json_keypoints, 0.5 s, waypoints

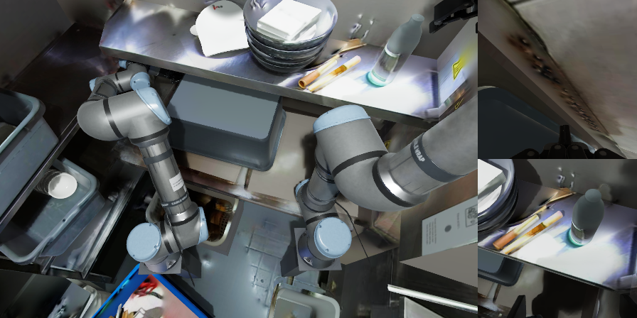R 282 -431 739, 46 1 -89, -2 -100 -2, 88. L 799 222 147, 28 -76 -59, 21 -56 80, 0. Camera -172 -11 1067, 48 0 -88, -2 -100 -1
{"right": {"points": [227.4, -432.4, 845.6, 283.5, -377.6, 740.1, 281.3, -485.1, 737.9]}, "left": {"points": [766.1, 312.2, 217.9, 801.2, 215.9, 154.6, 797.1, 227.1, 138.6]}}

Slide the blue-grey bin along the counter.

{"right": {"points": [227.3, -432.3, 845.6, 283.5, -377.4, 740.1, 281.2, -485.0, 737.9]}, "left": {"points": [627.0, 345.9, 227.3, 668.6, 255.5, 159.5, 663.3, 267.2, 143.7]}}
